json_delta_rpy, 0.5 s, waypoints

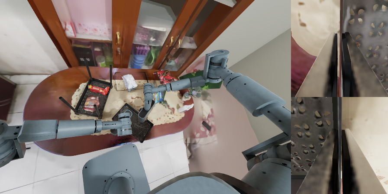R 429 -306 25, -23 -16 -96, 57 -82 0, 2. L 432 -102 26, 0 -1 -100, 58 -82 1, 3. Base. Head -27 68. Camera 340 -22 785, 30 -40 -86, -34 -89 29

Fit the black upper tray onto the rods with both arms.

{"right": {"position": {"x": 0.5, "y": 0.7, "z": 13.3}, "rotation": {"roll": -0.1, "pitch": 0.1, "yaw": 0.4}, "grip": 0.00}, "left": {"position": {"x": -1.1, "y": 0.1, "z": 12.7}, "rotation": {"roll": -0.1, "pitch": 0.3, "yaw": 0.0}, "grip": 0.00}}
